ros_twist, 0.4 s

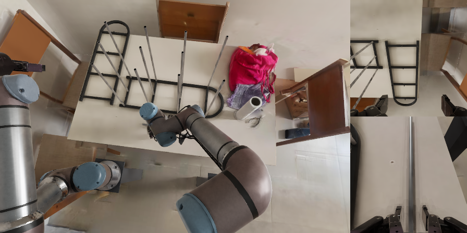R 276 -14 23, -5 -33 -94, -99 14 0, 38. L 375 531 424, 48 -2 -88, 2 100 -1, 88. Camera 65 -54 1035, 29 4 -96, 13 -99 0

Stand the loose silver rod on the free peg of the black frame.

right_twist: {linear: {x: 0.001, y: 0.001, z: -0.003}, angular: {x: 0.00, y: 0.00, z: 0.01}}
right_gripper: {position: 0.028}
left_twist: {linear: {x: 0.000, y: 0.000, z: 0.000}, angular: {x: 0.00, y: 0.00, z: 0.00}}
left_gripper: {position: 0.088}
